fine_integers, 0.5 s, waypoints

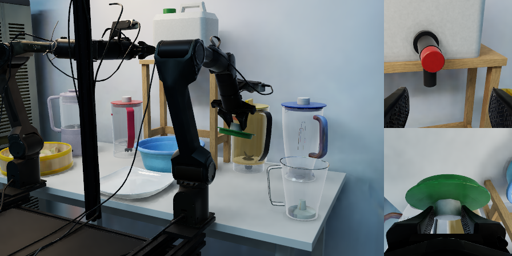R 303 -289 207, 50 -2 -86, 16 99 7, 40. L 264 18 436, 97 -24 1, -24 -97 0, 59. Camera -817 -725 421, 87 46 -18, 47 -88 -1
30311,-28934,20707,2297,26028,371,4047,26411,1796,43590,20869,-2537,21000,5854

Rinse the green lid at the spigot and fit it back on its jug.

27411,-35694,20968,4707,25818,-545,0,26419,1780,43575,20870,-2541,20979,5954
